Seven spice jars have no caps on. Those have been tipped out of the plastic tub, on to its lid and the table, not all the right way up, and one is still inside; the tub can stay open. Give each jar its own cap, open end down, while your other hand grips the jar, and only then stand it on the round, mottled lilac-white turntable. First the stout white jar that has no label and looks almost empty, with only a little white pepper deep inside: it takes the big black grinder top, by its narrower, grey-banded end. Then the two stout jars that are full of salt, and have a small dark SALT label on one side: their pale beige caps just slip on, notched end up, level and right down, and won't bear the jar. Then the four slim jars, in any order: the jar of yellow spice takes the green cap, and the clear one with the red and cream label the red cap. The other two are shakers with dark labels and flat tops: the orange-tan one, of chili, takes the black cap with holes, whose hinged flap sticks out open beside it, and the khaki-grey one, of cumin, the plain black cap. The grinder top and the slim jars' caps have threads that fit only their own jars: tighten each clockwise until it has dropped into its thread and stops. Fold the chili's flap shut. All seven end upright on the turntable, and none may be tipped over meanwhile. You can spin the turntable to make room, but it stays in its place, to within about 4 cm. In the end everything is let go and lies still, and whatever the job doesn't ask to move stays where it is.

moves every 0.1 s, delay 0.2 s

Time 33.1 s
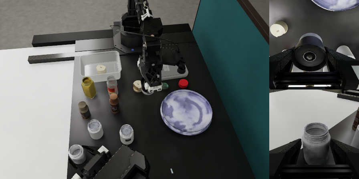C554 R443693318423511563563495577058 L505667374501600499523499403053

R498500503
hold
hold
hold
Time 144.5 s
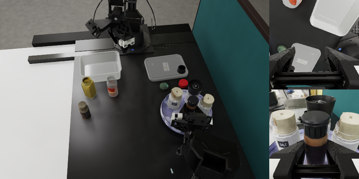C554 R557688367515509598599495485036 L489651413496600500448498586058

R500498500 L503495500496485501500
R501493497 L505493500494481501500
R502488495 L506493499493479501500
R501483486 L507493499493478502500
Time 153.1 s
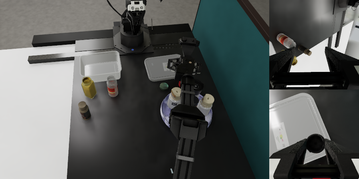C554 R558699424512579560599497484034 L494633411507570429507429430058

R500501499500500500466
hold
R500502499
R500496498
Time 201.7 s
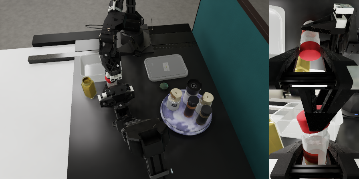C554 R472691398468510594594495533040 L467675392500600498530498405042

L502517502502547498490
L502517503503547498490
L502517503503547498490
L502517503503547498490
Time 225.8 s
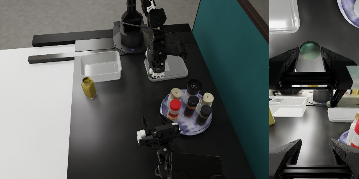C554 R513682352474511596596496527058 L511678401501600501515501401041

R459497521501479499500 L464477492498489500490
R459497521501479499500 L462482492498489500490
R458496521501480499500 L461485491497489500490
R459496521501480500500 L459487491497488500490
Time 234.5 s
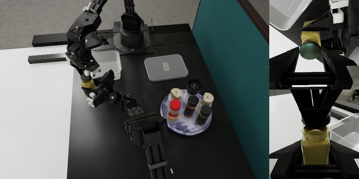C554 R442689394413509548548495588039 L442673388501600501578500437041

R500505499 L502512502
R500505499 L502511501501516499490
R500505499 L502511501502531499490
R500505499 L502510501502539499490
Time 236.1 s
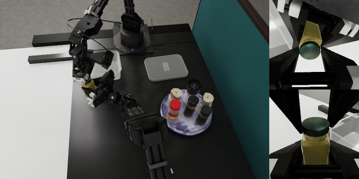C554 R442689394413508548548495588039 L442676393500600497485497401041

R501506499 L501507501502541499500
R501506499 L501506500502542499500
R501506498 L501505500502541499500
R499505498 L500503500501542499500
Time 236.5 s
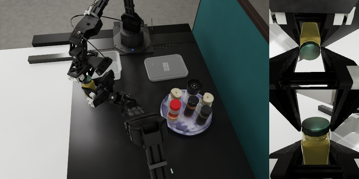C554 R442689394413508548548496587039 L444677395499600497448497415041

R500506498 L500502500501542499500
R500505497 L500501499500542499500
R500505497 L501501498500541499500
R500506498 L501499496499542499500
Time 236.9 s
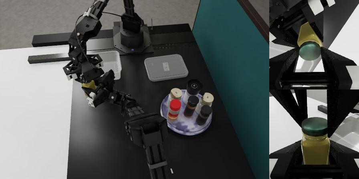C554 R442689394413508549548496587039 L446678396498600498414497449040

R500506498 L501499496499542500500
R500505498 L500499496499542500500
R500505498 L499498496499542500500
R500505498 L498497496499542501500
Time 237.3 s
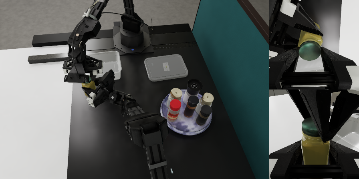C554 R442689394413508548548495588039 L450679397498600500400498508040

R500505498 L498497496498542501500
R500505498 L497497496498542501500
R501505498 L497497496498542501500
R501505498 L497497497499542501500
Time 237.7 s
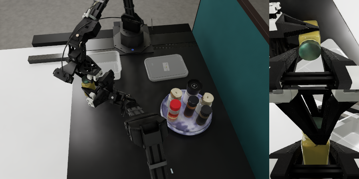C554 R442689394413508548548495588039 L452679394498600501419498558040

R501505498 L496497498499542501500
R501505498 L496497499499542501500
R501505499 L495497500499543502500
R501505499 L494497500499543502500
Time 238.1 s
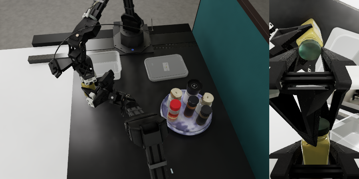C554 R442689394413508548548495588039 L454679391499600502460498592039

R501505499 L494495501500527502500
R501505499 L494494501500511502500
R501505498 L493493500500503502500
R501505498 L493491499
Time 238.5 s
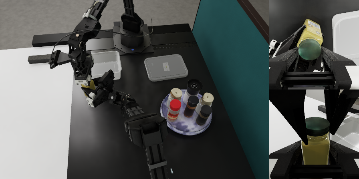C554 R442689394413508548548495588040 L454679388499600502502498600039

R501505498 L493491499499502502520
R501505498 L493491499499502502520
R501505498 L494488498499501502511
R501505498 L496483496
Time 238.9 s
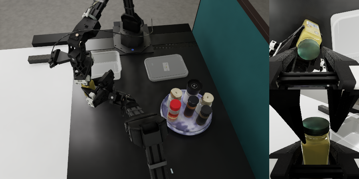C554 R442689394413508548548495588040 L453679389499600503503497600052

R501505498 L497478495
R501505498 L497476495497500501500
R501505498 L498476496497500502500
R501505498 L498478495497501502500
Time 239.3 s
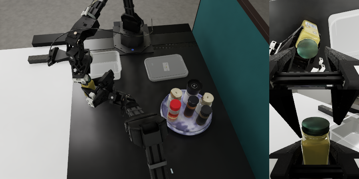C554 R442689394413508548548495588040 L452676389499600505504495600058

R501505498 L498482495497500502500
R501505498 L497483496497500502500
R501505498 L497482496497500502500
R501505498 L498482495497500502500
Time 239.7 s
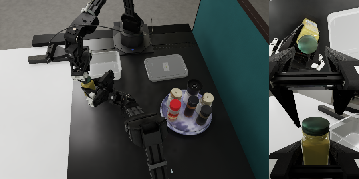C554 R442689394413508548548495588040 L452672389499600505504495600058

R501505498 L498481496497500502500
R501505498 L498483496497500502500
R501505498 L498486496497501502500
R501505498 L499489496497500502500
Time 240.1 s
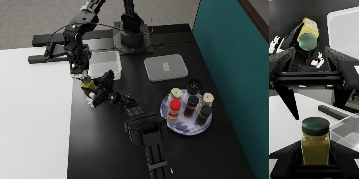C554 R442689394413508548548495588040 L452670389499600505504495600058

R501505498 L498489496497500502500
R501505498 L498490496497500502500
R501505498 L498490496497500502500
R501505498 L498492496
R501505498 L499495498
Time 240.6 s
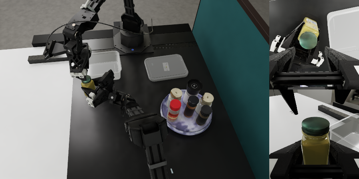C554 R442689394413508548548495588040 L452668389498600504504497600058

R501505498 L500498498
R501505498
R501505498
R501505498
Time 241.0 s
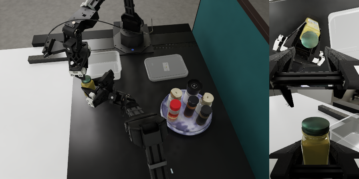C554 R442689394413508548548495588040 L452666388497600502504498600058

R501505498
R501505498
R501505498 L502499504
R501505498 L504500508
R501505498 L510498518
R501505498 L514499527
R501505498 L517495532
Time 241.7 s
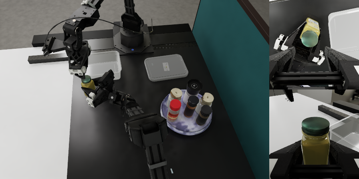C554 R442689394413508548548495588040 L452665389496600501504500600058

R501505498 L519491535
R502500498 L519488536
R502495498 L519486535
R508489494499501499490 L518487533503500498500
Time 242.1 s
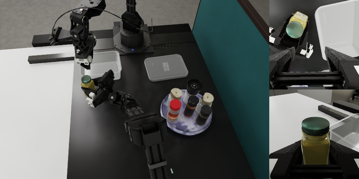C554 R442689394413508548548495588040 L457661399496600500504501600058

R514482491499503499490 L517488531503500498500
R524479487500505500490 L512494523503500498500
R531477484501507501490 L508500515503500498500
R538476484503509502490 L506504510503500498500
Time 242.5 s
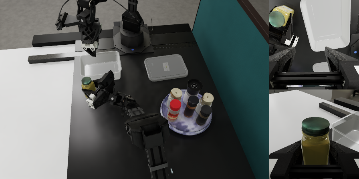C554 R443689390413512548548496587040 L462653409496600499504501600058

R541474484503510503490 L505504509503500498500
R541474484504510503490 L505505509503500498500
R540472484504510503490 L506505509503500498500
R539472482504510503490 L505505509503500498500
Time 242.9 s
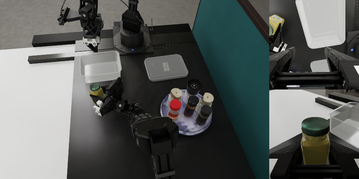C554 R454689383418515555556498583040 L464651412496600499504501600058

R539472482505510503490 L505505509504500498500
R539474482505510503490 L505505508504500498500
R540475482504510503490 L505505508503500498500
R540477482504511503490 L505505508503500498500
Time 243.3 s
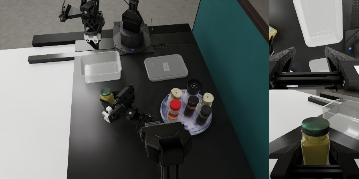C554 R467686375424515563564497577040 L465649414495600499505501600058

R540478481504511502490 L505504509503500498500
R539478481504511502490 L504506507504499498500
R539479481504512502490 L503508504504499497500
R539481480504512502490 L502509502503500497500
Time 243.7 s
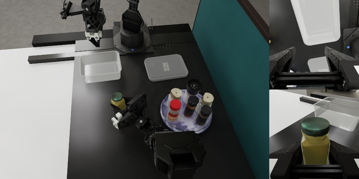C554 R479683367431515571572497570040 L466648416495600499505502600058

R539482480504512502490 L502509502503500498500
R539482480504513501490 L501509502503500498500
R539483480504513501490 L501509502503499498500
R539485479504513501490 L501508501503499498500
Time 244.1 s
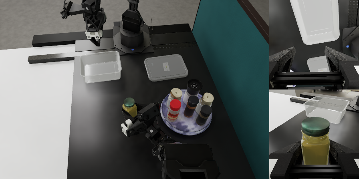C554 R492680359441514580580497560040 L466648417496600499505501600058

R539485480504514501490 L500506501
R540486479503515501490 L500504501
R539486479503515501490 L500502501
R540488481503515501490
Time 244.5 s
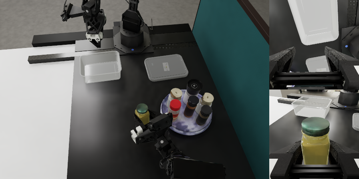C554 R504678352453514587588496547040 L467650417497600501504499600058

R541489483503516500490
R543489488503518500490
R544490492503519500490
R546491496502519500490
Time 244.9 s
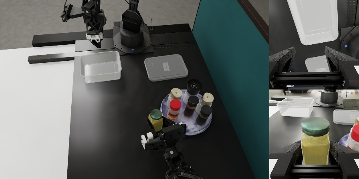C554 R518675345469513594595496532040 L467650417497600502504498600058

R547492498502519500490
R547492499502520500490
R547492500502520500490
R544493501502518500490
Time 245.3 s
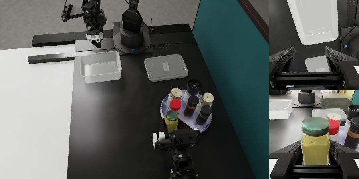C554 R533674344490513599599496511040 L467650417497600502504498600058

R543493503502517500490
R535492510503513499490
R528494515503510499490
R519497521503506499490
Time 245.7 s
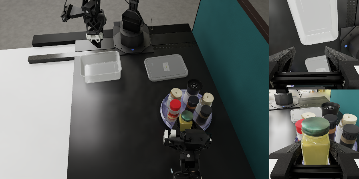C554 R546674343509514599600496491040 L467650417497600502504498600058

R513499525503503499490
R507501524503501499490
R506501521503501499490
R505503515503501499490
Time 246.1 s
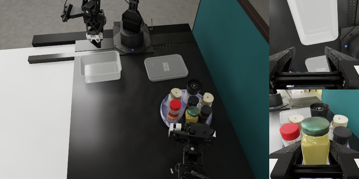C554 R552675348516514598599496485040 L467650417497600502504498600058

R504505510504501499490
R503503506504501499490
R503500505504501499490
R503499504503501499490
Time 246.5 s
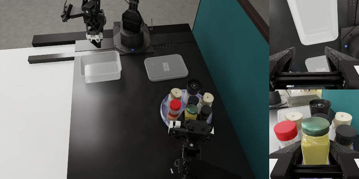C554 R552680353516515598599496485040 L467650417497600502504498600058

R503499503503501499490
R503499503504500499490
R502500503504500499490
R503500502503501499490
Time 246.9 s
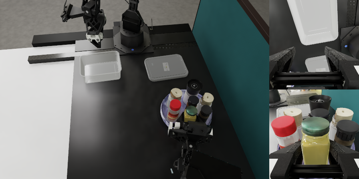C554 R552683353516515598599496484040 L467650417497600502504498600058

R504500502503501498490
R504500502503501498490
R504501501503501499490
R504501501
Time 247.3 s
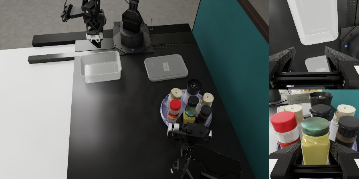C554 R552685353516514598599496485040 L467650417497600502504498600058

R505502500
R505503500
R504503500
R504502500
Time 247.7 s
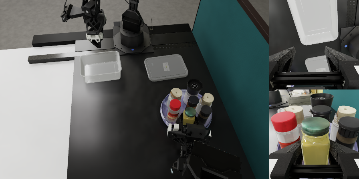C554 R552685353515511598599496485040 L467650417497600502504498600058

R504503500
R505503500
R505502500
R504503500
R504503500
R503502499
R503502499
R503501499
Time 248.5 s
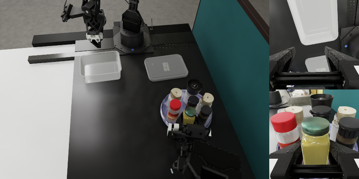C554 R552685354515510598599496485040 L467650417497600502504498600058

R503501499
R503501499
R503501499
R503501499
R503501499
R503501499
R503501499
R502501499500501499514
R502501499500501499512
R501501499500501500510
R500496500
R498492497
R497488494
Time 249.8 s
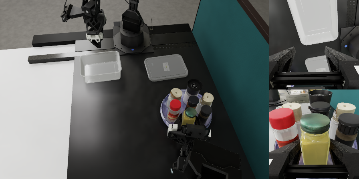C554 R553687353516512598599495484050 L467650417497600502504498600058

R497483485
R495480478
R495480469
R493480464
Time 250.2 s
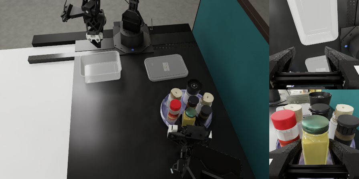C554 R552684351517513598599494484050 L467650417497600502504498600058

R492477463
R492474465
R492466464501499500508
R492460463501499500508
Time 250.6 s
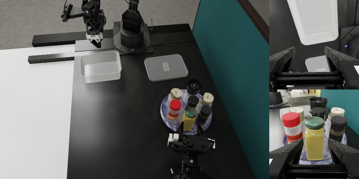C554 R551677339517512598599495484050 L467650417497600502504498600058

R494466471500500499505
R495476479
R496489489
R497496495
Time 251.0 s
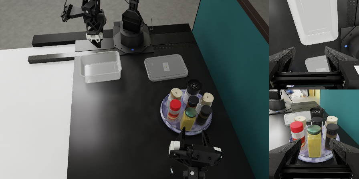C554 R549665328517511598598495483058 L467650417497600502504498600058

hold
hold
hold
hold
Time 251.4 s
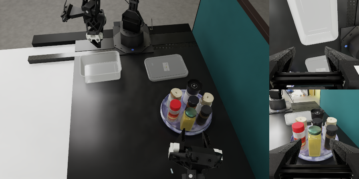C554 R548663326517511598598493483058 L467650417497600502504498600058

hold
hold
hold
hold
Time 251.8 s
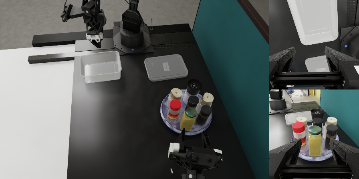C554 R548663326517511598598494484058 L467650417497600502504498600058

hold
hold
hold
hold
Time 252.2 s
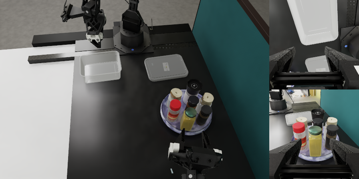C554 R548663326517511598599495484058 L467650417497600502504498600058

hold
hold
hold
hold
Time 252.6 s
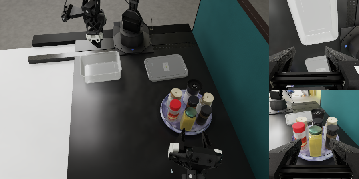C554 R548663326517511598599495484058 L467650417497600502504498600058

done
